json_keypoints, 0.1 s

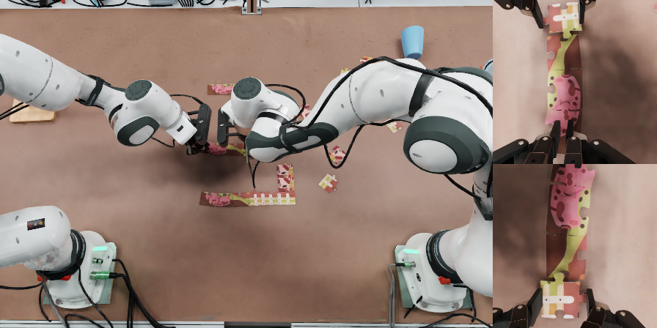R 359 14 19, -1 -1 -100, 100 2 -1, 54. L 363 166 24, -3 -37 -93, -100 9 -1, 12. Camera -87 6 1038, 35 2 -94, 1 -100 -2
{"right": {"points": [359.5, 14.5, 138.7, 321.7, 12.7, 18.9, 395.9, 14.4, 18.5]}, "left": {"points": [366.9, 210.3, 135.2, 347.6, 167.4, 23.7, 379.3, 164.4, 23.9]}}

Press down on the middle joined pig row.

{"right": {"points": [359.5, 14.3, 138.7, 327.4, 12.9, 18.9, 390.2, 14.2, 18.5]}, "left": {"points": [365.5, 210.9, 135.3, 346.0, 168.3, 23.6, 377.9, 165.4, 23.8]}}
